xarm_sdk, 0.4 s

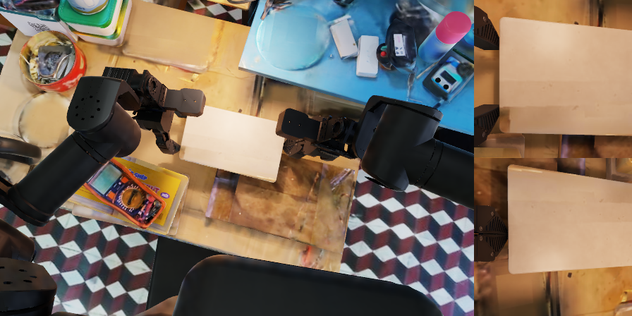R 352 -57 77, 3 34 -94, 100 -7 0, 0. L 351 213 67, -2 -18 -98, -100 3 1, 73. Camera 153 40 921, 18 3 -98, 16 -99 0
right.set_servo_cartesian([352.1, -56.6, 77.2, 179.8, -20.1, 85.8])
right.set_gripper_position(0)
left.set_servo_cartesian([350.7, 213.0, 66.9, 179.3, -10.5, -91.4])
left.set_gripper_position(577)

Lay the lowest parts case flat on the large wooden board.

right.set_servo_cartesian([339.4, -67.5, 83.0, 179.7, -21.8, 87.0])
left.set_servo_cartesian([340.2, 178.6, 69.9, 179.4, -11.3, -92.3])
left.set_gripper_position(572)
